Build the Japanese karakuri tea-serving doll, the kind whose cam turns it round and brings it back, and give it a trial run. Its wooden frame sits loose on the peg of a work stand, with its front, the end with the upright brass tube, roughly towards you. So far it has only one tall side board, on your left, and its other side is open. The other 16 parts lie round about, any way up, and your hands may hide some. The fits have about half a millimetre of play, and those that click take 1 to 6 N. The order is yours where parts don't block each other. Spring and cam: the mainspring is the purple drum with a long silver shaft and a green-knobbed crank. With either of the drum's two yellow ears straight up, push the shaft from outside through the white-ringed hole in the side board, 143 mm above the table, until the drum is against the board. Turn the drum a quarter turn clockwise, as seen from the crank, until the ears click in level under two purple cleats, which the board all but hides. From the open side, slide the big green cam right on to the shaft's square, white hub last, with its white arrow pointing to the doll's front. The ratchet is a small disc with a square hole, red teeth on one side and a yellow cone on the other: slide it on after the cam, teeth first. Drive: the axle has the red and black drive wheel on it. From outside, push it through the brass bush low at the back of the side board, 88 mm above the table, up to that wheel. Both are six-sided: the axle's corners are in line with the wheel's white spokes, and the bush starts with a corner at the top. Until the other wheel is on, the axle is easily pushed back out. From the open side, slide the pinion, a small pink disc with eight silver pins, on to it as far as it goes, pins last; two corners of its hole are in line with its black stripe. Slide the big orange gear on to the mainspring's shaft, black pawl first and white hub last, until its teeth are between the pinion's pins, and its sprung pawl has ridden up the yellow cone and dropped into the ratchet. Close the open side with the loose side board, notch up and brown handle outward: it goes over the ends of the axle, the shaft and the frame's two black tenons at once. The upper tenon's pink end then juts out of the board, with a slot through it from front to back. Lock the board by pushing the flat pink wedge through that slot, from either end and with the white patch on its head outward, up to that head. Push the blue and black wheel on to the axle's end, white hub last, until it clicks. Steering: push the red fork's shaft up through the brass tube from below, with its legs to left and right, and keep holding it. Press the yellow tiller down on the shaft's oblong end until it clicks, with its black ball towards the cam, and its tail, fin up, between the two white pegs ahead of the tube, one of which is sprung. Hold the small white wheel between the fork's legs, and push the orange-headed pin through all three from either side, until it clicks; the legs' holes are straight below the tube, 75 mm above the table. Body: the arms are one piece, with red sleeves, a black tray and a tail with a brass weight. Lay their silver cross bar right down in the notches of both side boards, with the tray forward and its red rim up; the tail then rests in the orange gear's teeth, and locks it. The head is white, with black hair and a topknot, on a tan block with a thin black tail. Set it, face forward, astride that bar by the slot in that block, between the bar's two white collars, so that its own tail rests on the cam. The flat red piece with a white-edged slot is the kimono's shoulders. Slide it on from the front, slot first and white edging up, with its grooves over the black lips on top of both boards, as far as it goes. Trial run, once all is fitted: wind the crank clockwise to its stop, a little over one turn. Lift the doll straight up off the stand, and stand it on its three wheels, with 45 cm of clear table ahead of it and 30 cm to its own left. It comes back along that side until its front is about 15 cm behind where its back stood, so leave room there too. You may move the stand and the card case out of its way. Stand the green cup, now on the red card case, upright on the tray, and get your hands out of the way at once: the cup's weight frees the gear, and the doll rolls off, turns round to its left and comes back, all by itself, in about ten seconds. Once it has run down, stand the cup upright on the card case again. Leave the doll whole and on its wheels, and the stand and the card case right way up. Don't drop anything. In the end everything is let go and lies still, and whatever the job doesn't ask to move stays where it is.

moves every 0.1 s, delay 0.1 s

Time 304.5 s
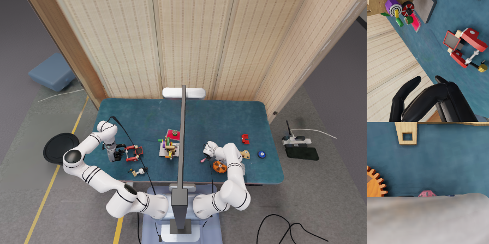C557 R599827352506595530598500479040e572732341 L415776370534556575441575471026e395685315

R500500500500500500495
hold
hold
hold
R500501501500500500468
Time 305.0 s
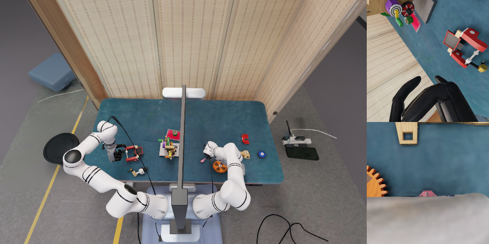C557 R599827352506595530598500479034e573732341 L415776370534556575441575471026e395685315

R500502501500500500468
R500502500500500500476
R500502500500500500476
R499502500500500501476
R499502500
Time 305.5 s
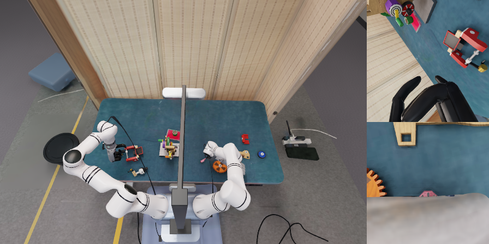C557 R599827352507595530598500479028e572732341 L415776370534556575441575471026e395685315

R499502499
R498502499
R498502499
R498501499
R498501499
R498501499
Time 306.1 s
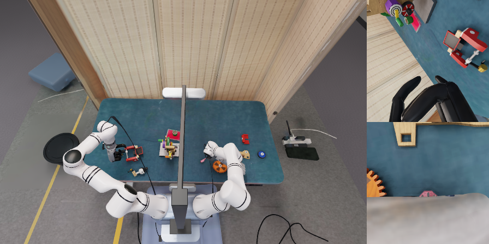C557 R599827352507595530598500479028e573731341 L415776370534556575441575471026e395685316

R498489500 L512502498504503506472
R497477500501499501490 L523503497507506512472
R493471504503497501490 L532503496508511513495
R485473505503496502490 L530503496508511515500
R476479508505494504490 L529504495506511514500
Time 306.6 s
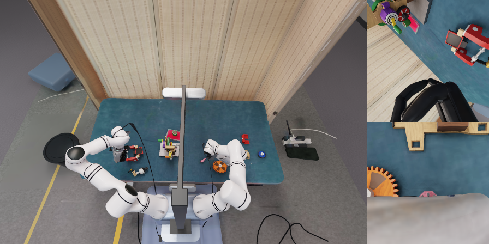C557 R595818353502594533598504481028e577724343 L424777369529553580426565484000e400683321

R472482511507493506490 L528505495505511513500
R478488508505494505490 L520504496504507509500
R478490510506494504490 L519505496503508507500
R473490512508493505490 L517505498504507508500
R470490512508492506490 L520505499504508508500
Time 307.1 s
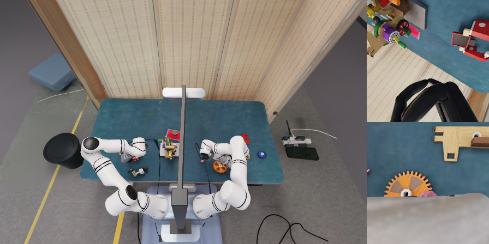C557 R582813358490590543599515491028e578718345 L433779368529551581415552498000e410686331

R470490512508492506490e499498501 L519507501504509508500
R468490513508491506490e498499501 L518508503505510507500
R470490511507492506490 L517508503504510506500
R470491511508492507490 L517510507504511506500
R469491513510492508490 L518512512505513505500
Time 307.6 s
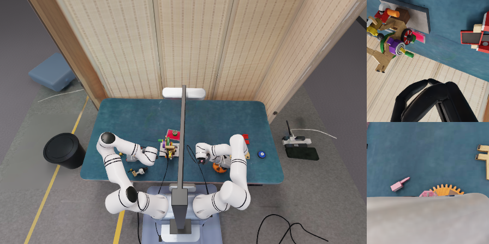C557 R566809363473581553596527508028e576716346 L441781371535547581410540516000e422693341

R476493510508493506490 L515510510504511503500
R476495510508492507490 L515511511505512504500
R473495512510490510490 L517513516507515505500
R474498510511489511490 L519515516507516503500
R478500509511490511490 L518515515506516501500
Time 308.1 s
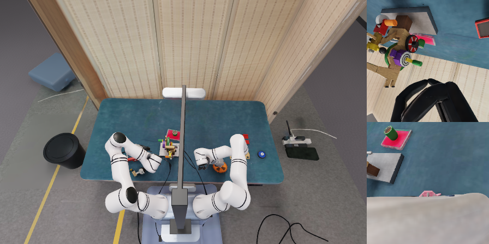C557 R549807369450562560586541530028e578716345 L450787379552541575415528544000e428701344

R479501507510489511490 L516515512505515498500
R479501508510489511490 L513514509505514495500
R480501508510490511490 L510514506504514492500
R479501508510490511490 L509513504503514490500
R479502507510490511490 L507512504504514489500
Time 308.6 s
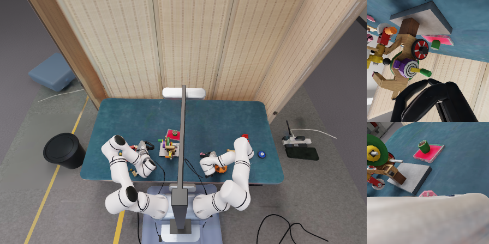C557 R537807374428537558568550553028e585721341 L457794384574528561433531568000e423706342

R479502508510490511490e517516487 L506511505504514489500
R479502509510490511490e518515486 L505512504503513489500
R480501512510490512490 L506511505503513489500
R480501514509489511490 L505513505503514489500
R481501515509489511490 L505513505503514489500e476518478
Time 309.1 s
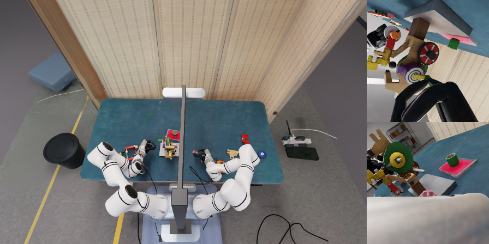C557 R526808378413512548547553571028e592727336 L461799388590507543457537583000e410710335

R480500517509489511490 L505514503503514490500
R480501517508488510490 L507513503504514489500
R482500517508489510490 L506513503503514491500
R486500515507491508490 L505513502503512494500
R489500512505493506490 L505511502503509495500
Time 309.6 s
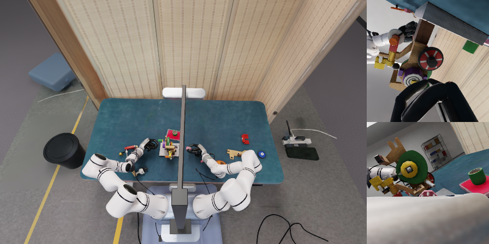C557 R514808385406487530520549585028e595733330 L464803391597486520486537592000e402721326

R494499508504496503490 L503508499501505497500
R496500507504497502490 L503506499501505499500
R494499508503497503490 L503504501501505497500
R495499508503497502490 L504504501502505497500
R496498508503497502490 L504505499502504498500
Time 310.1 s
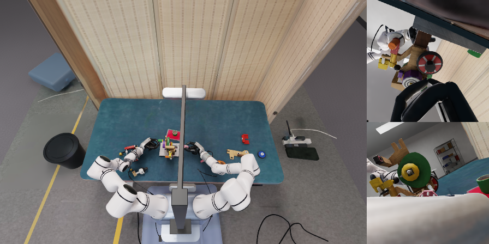C557 R509808389405478521508546589028e594738327 L466806392597478510498535594000e406728326

R496499507503497502490 L504504500502504498500
R496499507504497502490 L504503500501504497500
R496499506504498503490 L504504500501504497500
R498499505503499501490 L503504499501503499500
R501500503 L503502499
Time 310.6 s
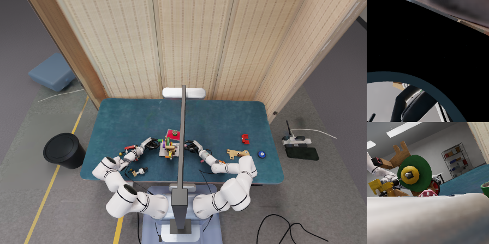C557 R507808391405472516502543590028e592741326 L466808392596474504505533594000e410733327

R501498503 L502500499
R501498503
R501498503
R501498502
R500498502
R500498501
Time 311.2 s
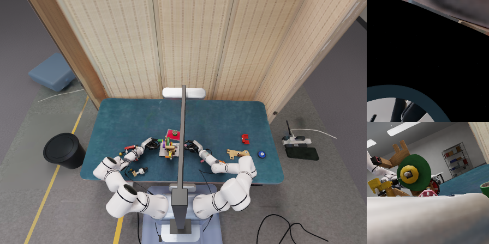C557 R507808391405473515503542591028e592742326 L467808392596474504505533594000e410733327

hold
hold
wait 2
L503500500
L506500500
L505500501
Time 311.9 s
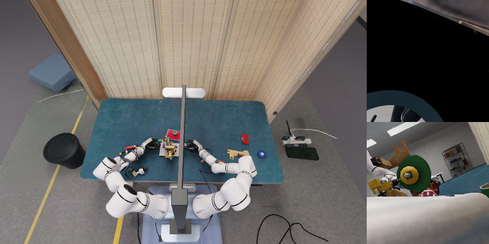C557 R507807391405473515503542591028e592741326 L468808392597474503506533594000e411733327

L506499501
L507500501
L505499501
L504500501
L506500501
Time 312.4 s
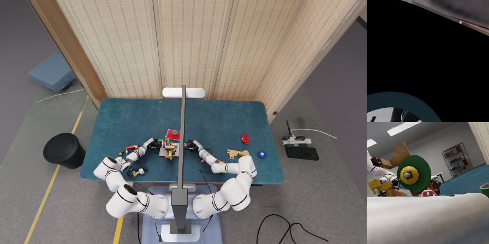C557 R507807391405473515503542591028e592741326 L470808392597474503506533594000e411733327

L506499501
L505499501
L503499501
L501499501
hold
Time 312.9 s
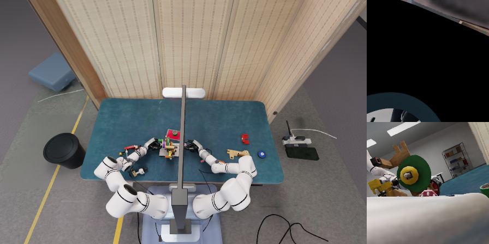C557 R507807391405473515503542591028e591742326 L472808392596474504505533594000e411733327

hold
R497501500499500501490
R495501499
R492501499
R492500500
R493500500
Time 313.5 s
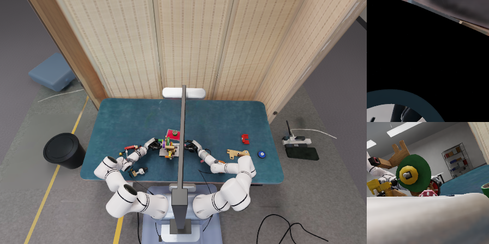C557 R505808391405472516503542591028e590742327 L472808392596474504505533594000e411733327

R493500500
R492500500
R493500501
R493500500
R493500501
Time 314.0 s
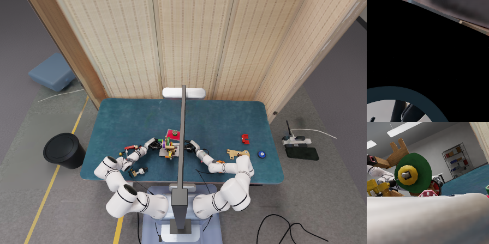C557 R502808391405472516502543590028e588743327 L472808392596474504505533594000e411733327

R493500501
R493500501
R493500500
R494500500
R493500500
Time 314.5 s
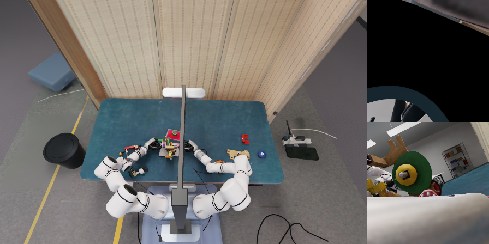C557 R498808391405472516502543590028e586743328 L472808392596474504505533594000e411733327

R492500501
R493500501
R494500501
R493500500
R493500500
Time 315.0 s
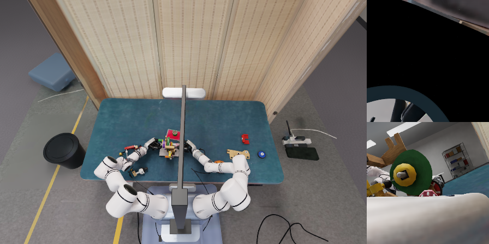C557 R495808391405472516502543590028e584744329 L472808392596474504505533594000e411733327

R493500500
R492500500
R493500500
R492500500
R490500499
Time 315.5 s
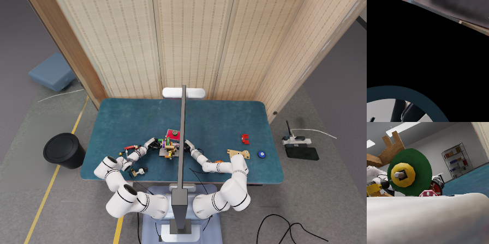C557 R493808392405472516503542591028e582744329 L472808392597474504505533594000e411733327

R500500500
R500500500500500500490 L503500498
L502501498
R498500500 L502501499
R498500499 L502501499
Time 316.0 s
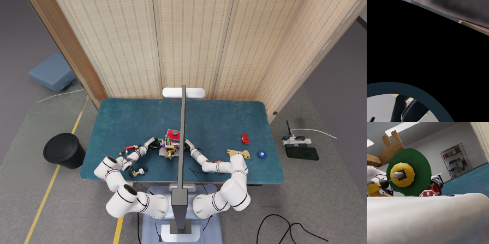C557 R493808392405472517504542591028e582745330 L472808392596474504505533594000e411733327

R498500499 L501501498
R498500498 L501500498
R499499497 L502500498
R499499497500498501490 L502500498
R499500497 L501501499
R500500500500500500490 L501501499
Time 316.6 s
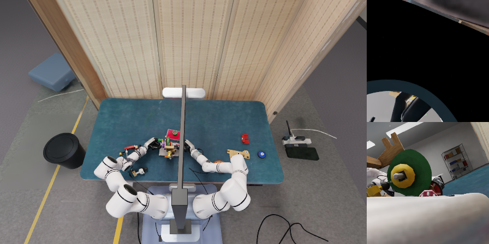C557 R493807392406471516503542591028e582745329 L472808392596474504505533594000e411733327

L501501499
L501501499
L501501499
R500500499501499500490 L501501499
R501501498 L501501499
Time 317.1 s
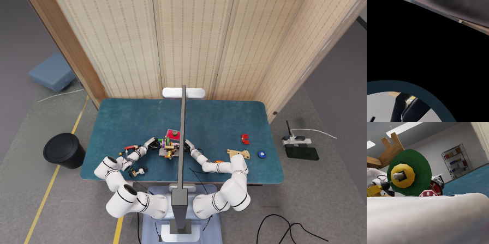C557 R493807392406471516503542591028e582745329 L472808392596474504505533594000e411733327

R500501498 L501501499
R498501498 L501501499
R497501499 L501501499
R495501499 L501501499
R495501498 L501501499
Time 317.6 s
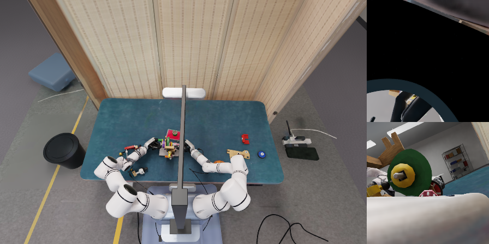C557 R493807392406471516503542591028e582745329 L472808392596474504505533594000e411733327

R494500498 L501501499
R500500500500500500490
hold
hold
hold
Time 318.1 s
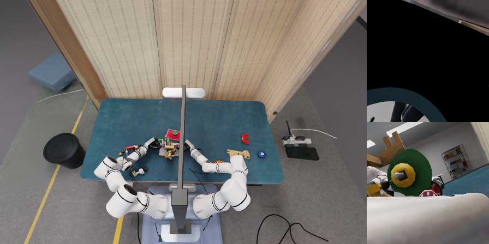C557 R493807392406471516503541591028e582745329 L472808392596474504505533594000e411733327

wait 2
R500500498499499500490
R499500498
R498500497
R496500498
R495500498
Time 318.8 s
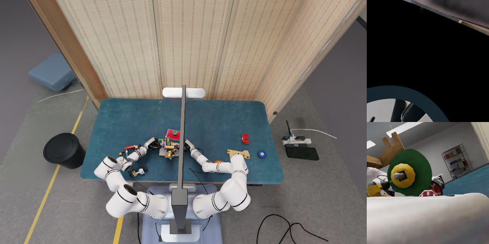C557 R493807392406471516503542591028e582745329 L472808392596474504505533594000e411733327

R494500498
R493500498
R500500500500500500490
R500500500 L501500498
L501500498
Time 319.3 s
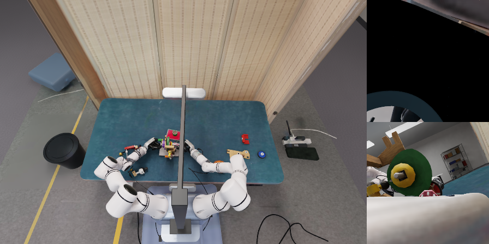C557 R493807392406471517503542591028e582745329 L472808392596474504505533594000e411733327

L501500499
hold
R500500499 L501500499
R500500498 L501500499
R500500500
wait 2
R501500499
R501499499
R501500499
hold
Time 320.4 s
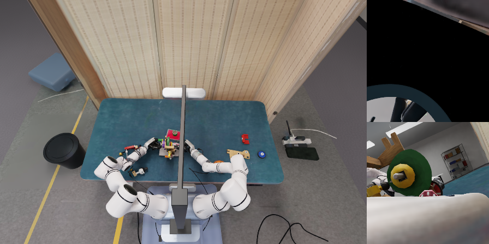C557 R493807392406471517503542590028e582745329 L472808392596474504505533594000e411733327

hold
R500500499
R501501498500499500490
R499501498
R497501498
R495501498
R494501499
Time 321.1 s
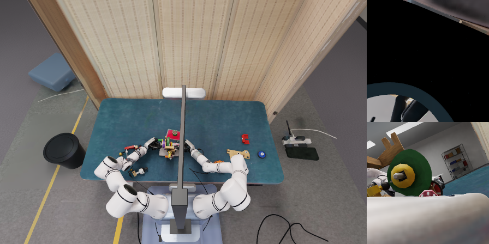C557 R493807392406471517503542591028e582745329 L472808392596474504505533594000e411733327

R494501498
R493500497
R500500500500500500490
hold
hold
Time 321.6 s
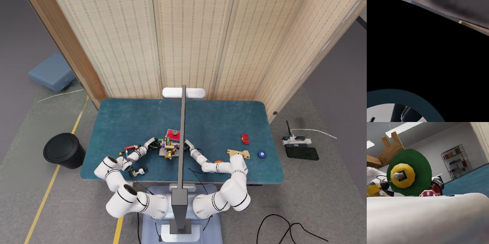C557 R493807392406471517503542591028e582745330 L472808392596474504505533594000e411733327

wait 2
R499501499
R500501498500499499490
R498501498
R497500498
R495501498
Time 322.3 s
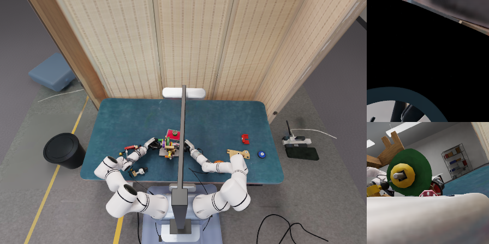C557 R493807392405472517503542591028e582745330 L472808392596474504505533594000e411733327

R500500500
hold
hold
hold
hold
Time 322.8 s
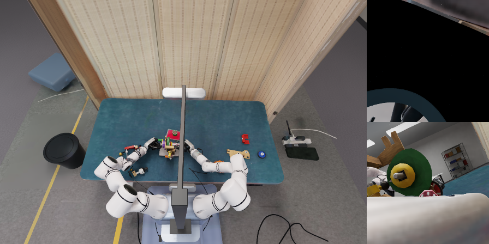C557 R492807392405472516503542591028e582744330 L472808392596474504505533594000e411733327

R500500499
R500500498
R498500498
R497500498
R495501498
R494501499
R500500500
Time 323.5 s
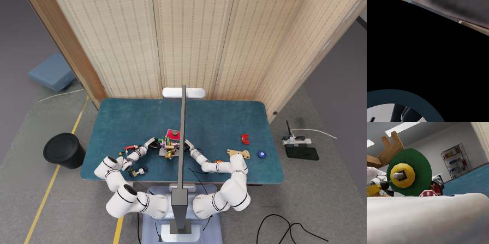C557 R492807392405472517504542591028e582744330 L472808392596474504505533594000e411733327

R500500500
hold
hold
hold
R500500500496501500490
R500500499492502500490
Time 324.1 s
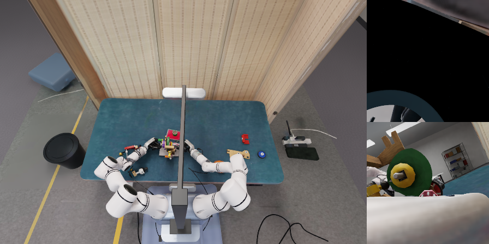C557 R492807392405473517503544590028e582743331 L472808392596474504505533594000e411733327

R501500499491502501490
R501500498491501501490
R501500498491501500490
R500500498492501500490
R499500499496500501490
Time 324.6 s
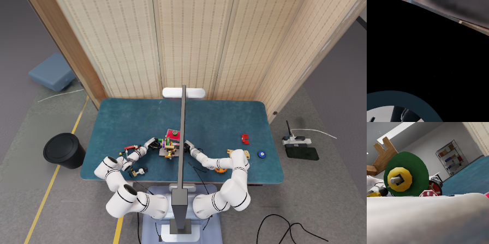C557 R493807392406475524505556582028e582738334 L472808392596474504505533594000e411733327

R497500499
R496500499
R494500499
R493499499
R491499498
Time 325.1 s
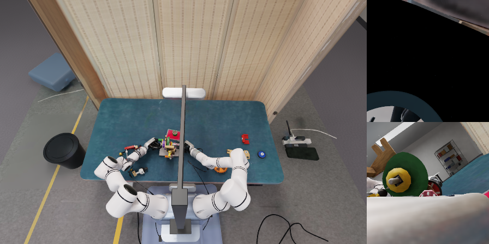C557 R492808392406475525506558581028e581737335 L472808392596474504505533594000e411733327

R490499498
R489499498
R492500499
R492500499
R492499499
